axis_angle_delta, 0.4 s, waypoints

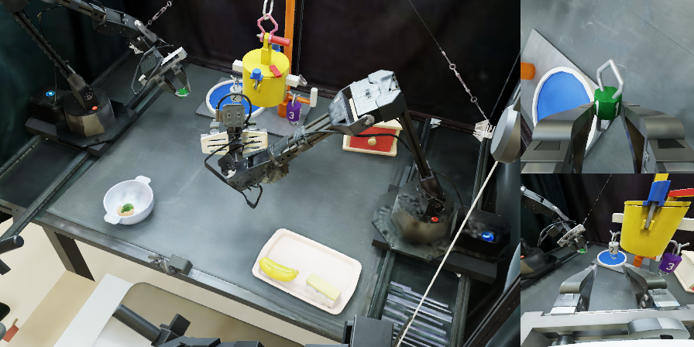R 10 18 192, 87 48 -8, 48 -88 -1, 50. L 163 249 97, -5 -62 -78, -54 68 -51, 24. Camera -772 -386 948, 62 26 -74, 39 -92 0

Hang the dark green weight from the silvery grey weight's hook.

right position: 0.0 0.0 0.0; gripper: 5.0
left position: -1.3 -6.1 2.1; rotation: -0.28 0.12 0.95 31.1; gripper: 0.0
